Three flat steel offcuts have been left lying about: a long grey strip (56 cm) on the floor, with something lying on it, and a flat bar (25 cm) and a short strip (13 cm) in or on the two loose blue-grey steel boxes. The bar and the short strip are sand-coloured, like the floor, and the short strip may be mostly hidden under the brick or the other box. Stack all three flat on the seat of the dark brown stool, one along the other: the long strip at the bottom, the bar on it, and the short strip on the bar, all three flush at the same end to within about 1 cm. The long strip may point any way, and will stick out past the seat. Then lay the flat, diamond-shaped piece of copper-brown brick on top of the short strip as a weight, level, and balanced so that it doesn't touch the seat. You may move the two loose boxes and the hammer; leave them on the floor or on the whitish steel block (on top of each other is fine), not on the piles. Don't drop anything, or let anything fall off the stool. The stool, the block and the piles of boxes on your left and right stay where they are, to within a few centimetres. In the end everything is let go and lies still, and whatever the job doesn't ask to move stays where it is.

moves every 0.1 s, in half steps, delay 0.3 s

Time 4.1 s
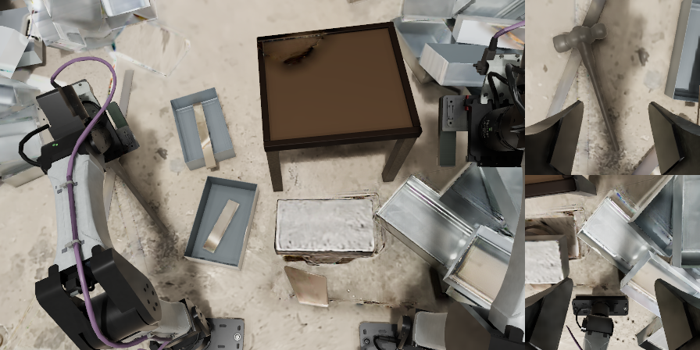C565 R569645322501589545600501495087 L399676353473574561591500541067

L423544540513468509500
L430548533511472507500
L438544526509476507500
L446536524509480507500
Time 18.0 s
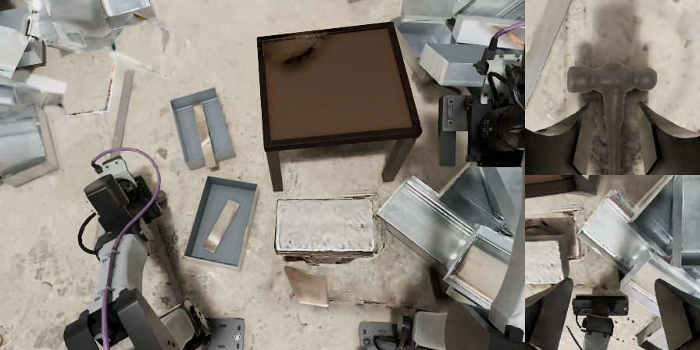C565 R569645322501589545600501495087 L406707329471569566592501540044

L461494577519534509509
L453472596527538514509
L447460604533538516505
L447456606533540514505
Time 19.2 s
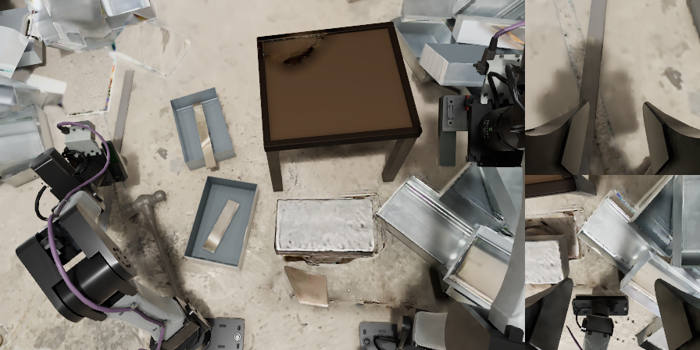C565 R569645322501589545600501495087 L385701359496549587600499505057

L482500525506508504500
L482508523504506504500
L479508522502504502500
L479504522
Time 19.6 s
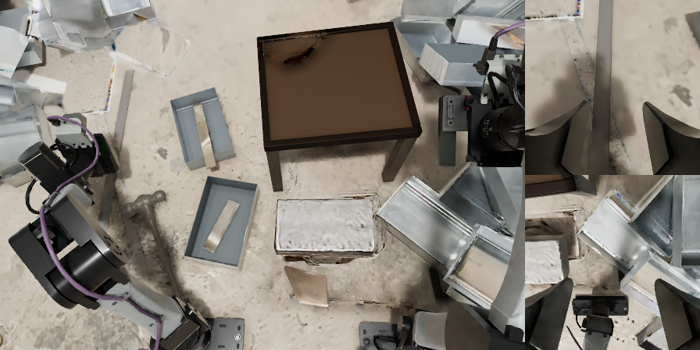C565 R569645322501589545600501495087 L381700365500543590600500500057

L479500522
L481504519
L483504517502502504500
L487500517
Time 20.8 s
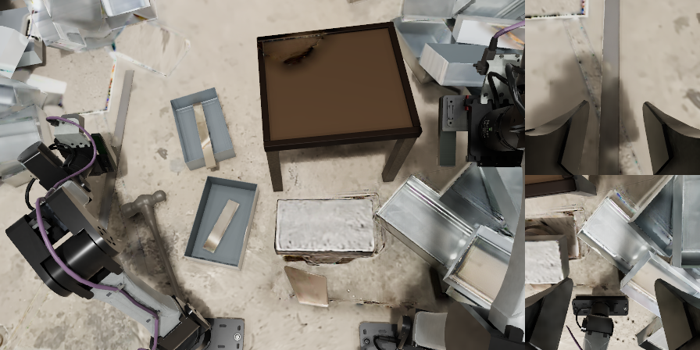C565 R569645322501589545600501495087 L377703368501543590600499499057

L502504500
L504502500
L504502500
L504502498
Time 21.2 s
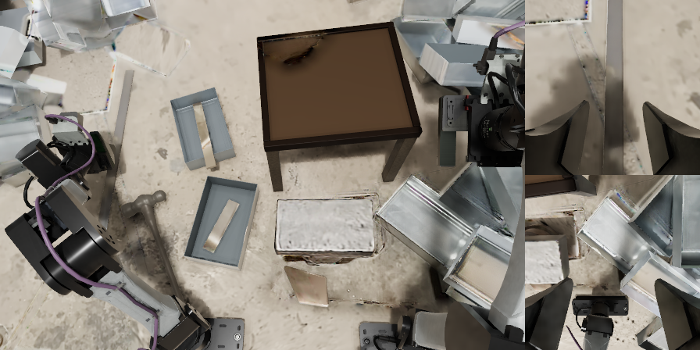C565 R569645322501589545600501495087 L376703369501543590600501499057

L504502498
L504502500
hold
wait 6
L492514505504500506500
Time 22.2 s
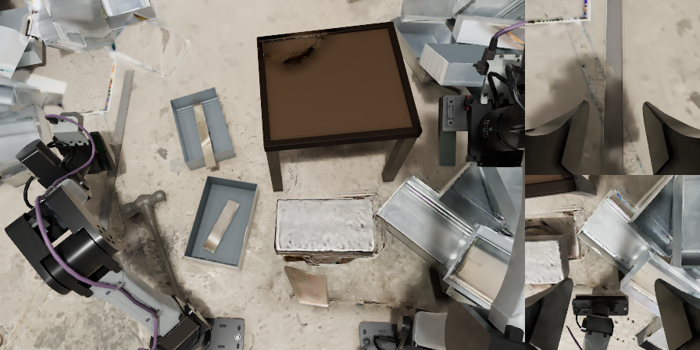C565 R569645322501589545600501495087 L377703368501543590600500499057

L487526511511502509500
L489544509509502507495
L492550505506500506495
L496544498504500506500
L498536496504500506500
L500534494
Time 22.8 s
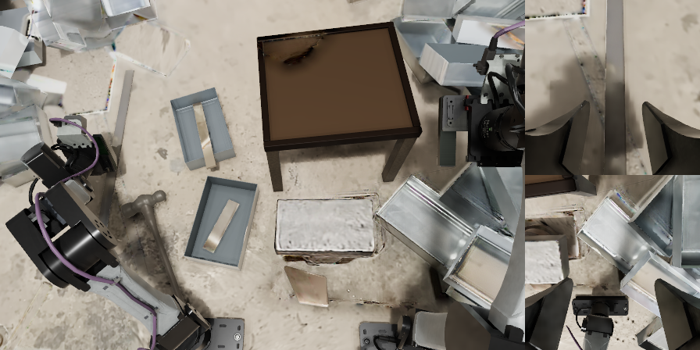C565 R569645322501589545600501495087 L376708370502543590600500498054

L500532494502500504500
L501528492
L501524492502500502500
L501524490
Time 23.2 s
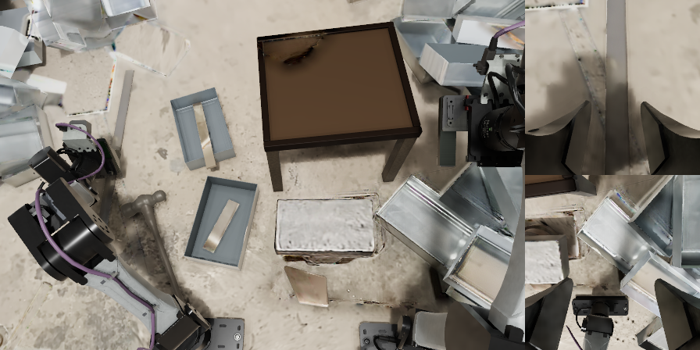C565 R569645322501589545600501495087 L376713370502543590600501498053

L503526488500498500500
L503528488
L503522488
L501518490
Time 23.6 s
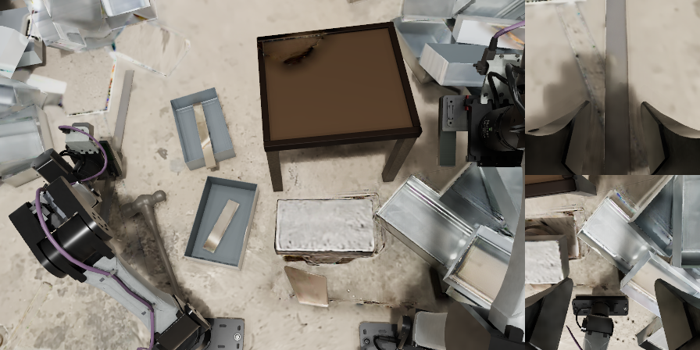C565 R569645322501589545600501495087 L376716370502543590600500498053

L501516490
L501514490
L501514490
L501514490
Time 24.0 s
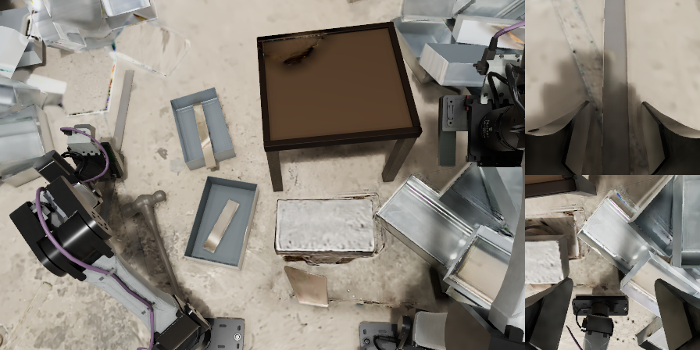C565 R569645322501589545600501495087 L376717370502543590600500498053

L499510492
L498506494
L498506494
L498506494
L498506496
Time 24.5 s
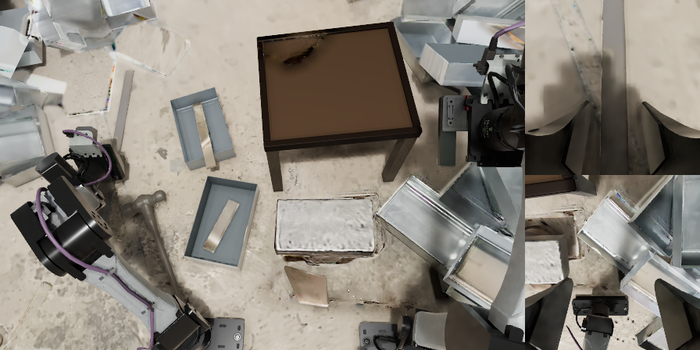C565 R569645322501589545600501495087 L377718369502542591600501498053

L500506496
L500506498
L500506498
L500506498
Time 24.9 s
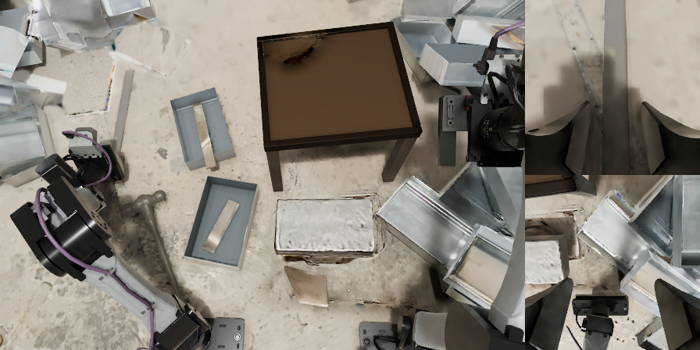C565 R569645322501589545600501495087 L376718369501542591600501498053

L500506498
L500506498
L500506498
L500506498
L500506498
L500506498
L500506498
L500504498
L502504498
L502504498
L502504498498500498460
L502504498498500498460
L502504498498500498464
L502504498498500498476
L502504498498500498476
L502504498498500498476
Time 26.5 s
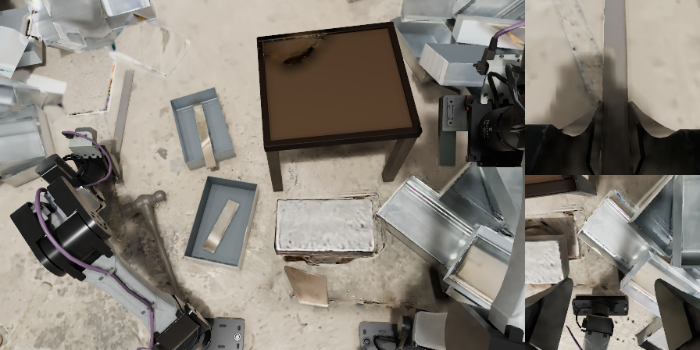C565 R569645322501589545600501495087 L376718369502541591600501498026

L502504498
L502504498
L502504498
L502504498
L502504498
L502504498
L502504498
L502504498
L502478498
L502452498502500498490
L504418498500502498490
L506382500500506500490
L514354505502510502490
L509360515509510507490
L514344525515516513490
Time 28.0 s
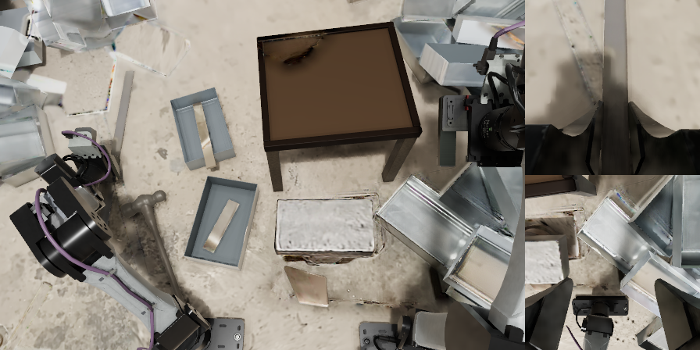C565 R569645322501589545600501495087 L377718368502544590600498498026

L508360531519516517490
L504370534521514519490
L498378534526512520490
L499382536527512520490
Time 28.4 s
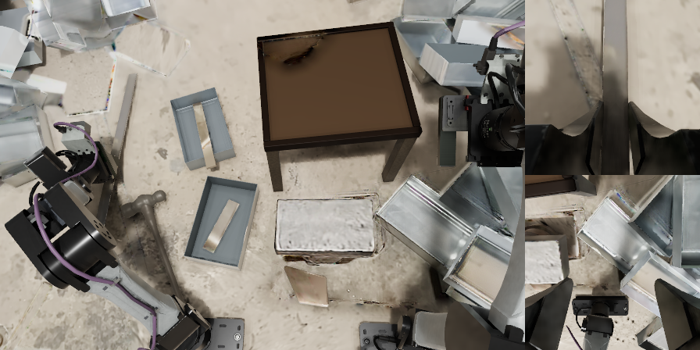C565 R569645322501589545600501495087 L379712365506552585600491498026

L495380538530512522490
L495380538530512522490
L495386536527512520490
L500406530523510516490
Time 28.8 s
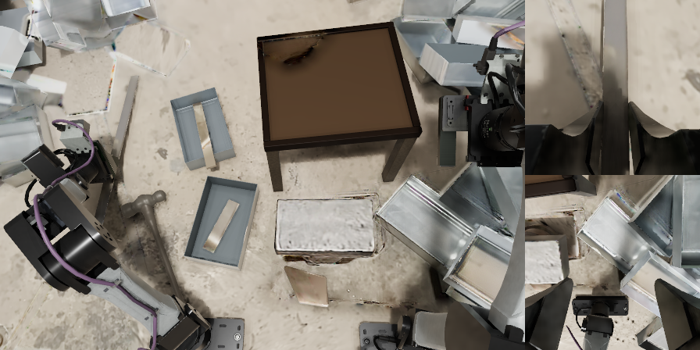C565 R569645322501589545600501495087 L380711364507553584599490498026

L503440520517508511490
L503478510508504505490
L498500504
L494506502
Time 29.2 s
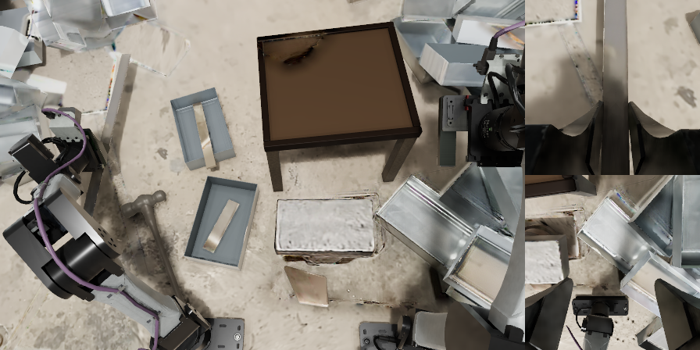C565 R569645322501589545600501495087 L379698368507545589600498493026

L496506500
L496508500
L498508498
L498510498
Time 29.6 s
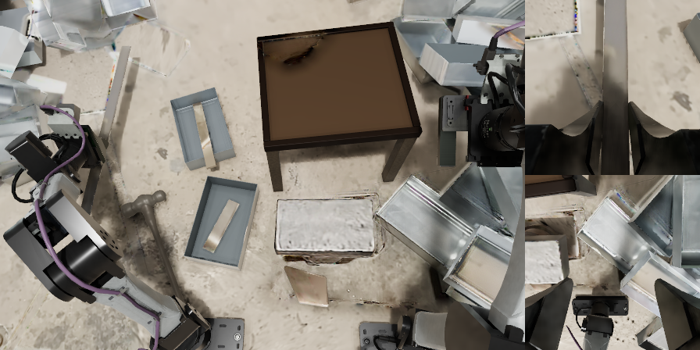C565 R569645322501589545600501495087 L379695369508543590600500491026

L500512496
L500512496
L500512496
L500512496
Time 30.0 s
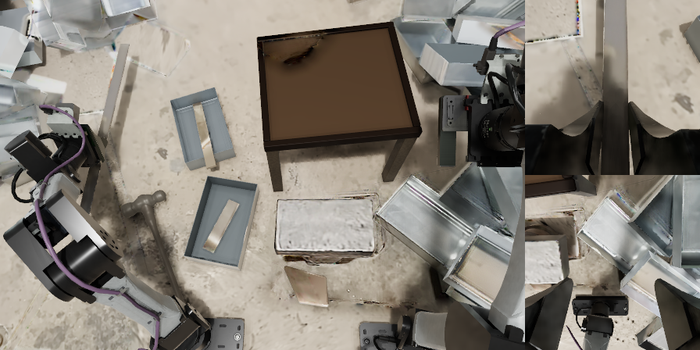C565 R569645322501589545600501495087 L379695369507542590600501491026

L500512496
L500512496
L500512496
L500512496
L500510498
L500510498
L500508498
L498508498
L498506498
L498504500
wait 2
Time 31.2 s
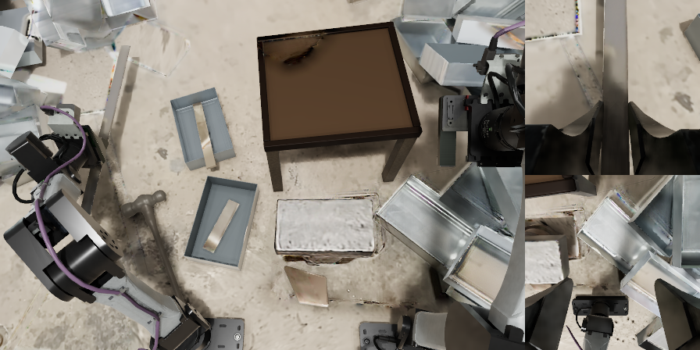C565 R569645322501589545600501495087 L379696369507543590600501492026

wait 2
L516486495494498494490
L531474492489496491490
L568448497489498491490
L599416505493502492490
L619388512500506496490
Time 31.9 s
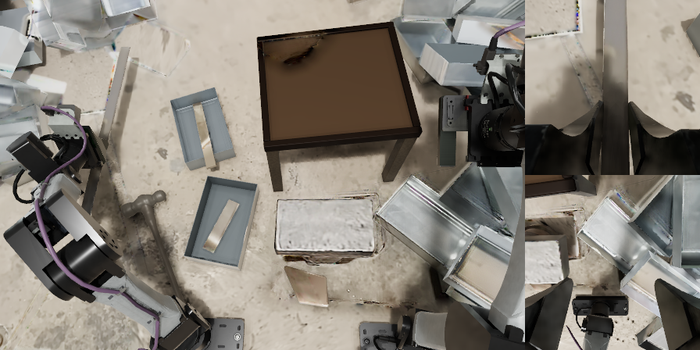C565 R569645322501589545600501495087 L379697369507544590600500492026

L625382511502506498490
L623400505498506496490
L620418501494504494490
L604430499492502495490
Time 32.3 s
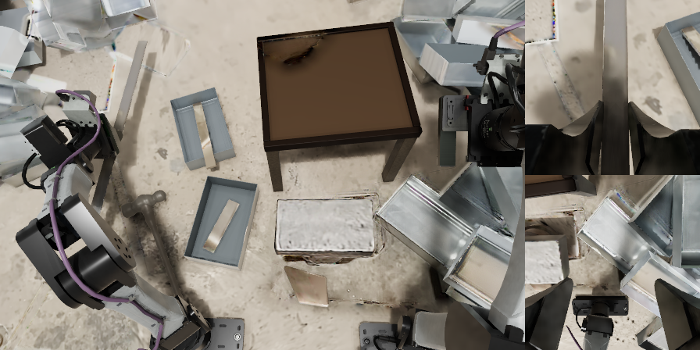C565 R569645322501589545600501495087 L393688372510546588599499489026

L588428500494500496490
L574416503498498498490
L571404507504498500490
L573398507506500502490
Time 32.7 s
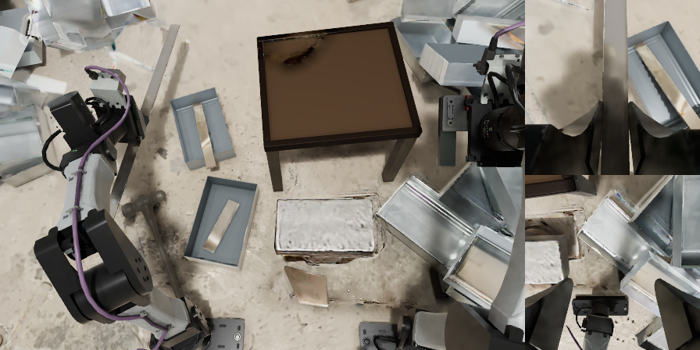C565 R569645322501589545600501495087 L413680375517548586598498482026

L577398507508502501490
L550414502506498502490
L550416500506498500490
L554416500506498500490
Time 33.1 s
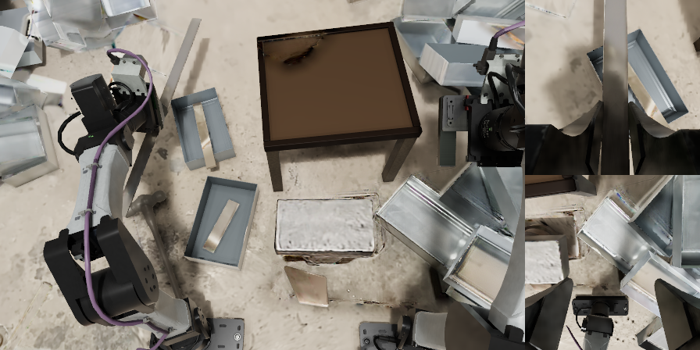C565 R569645322501589545600501495087 L425674377520550584598497478026

L568408503508500501490
L556414502508502499490
L556412502508502499490
L556414502508500499490
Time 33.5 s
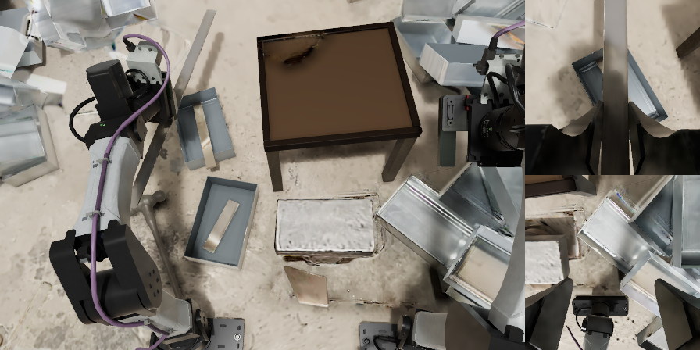C565 R569645322501589545600501495087 L433670379521551583597498477026

L566414503508502499490
L556428500506502500490
L558436502504502500490
L558442504504500500490
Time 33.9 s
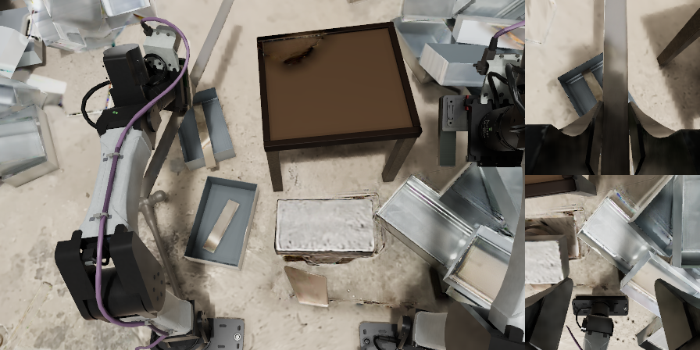C565 R569645322501589545600501495087 L445662381525550583596499472026

L569442509502502500490
L557454506
L557458506500502498490
L557460506500500498490
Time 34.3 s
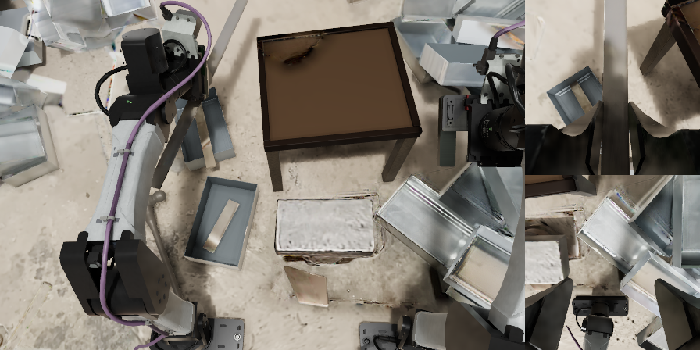C565 R569645322501589545600501495087 L456655382529548583594501467026

L571456509502502498490
L559458506
L558460504502502498490
L559460508502502498490
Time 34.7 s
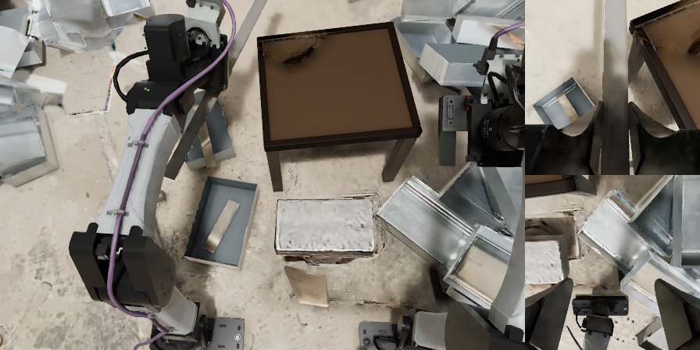C565 R569645322501589545600501495087 L467651384533548582593501462026

L571458511504502498490
L561464506
L562468502502504498490
L563468506502502498490
